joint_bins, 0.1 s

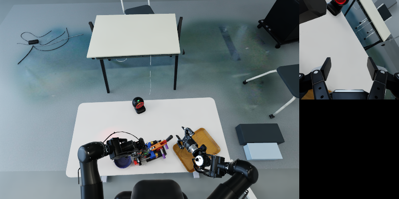R joints 67 -48 -24 102 48 0 35, 452 -205 170, 82 35 -45, 57 -50 65, 73. L joints -102 11 39 -91 74 -30 -4, 319 83 100, 6 -17 -98, -95 -32 0, 41. Camera 79 -10 1292, 49 1 -87, -1 -100 -2

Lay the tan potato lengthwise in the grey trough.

127 127 125 126 115 133 129 202 128 128 128 128 128 128 128 161
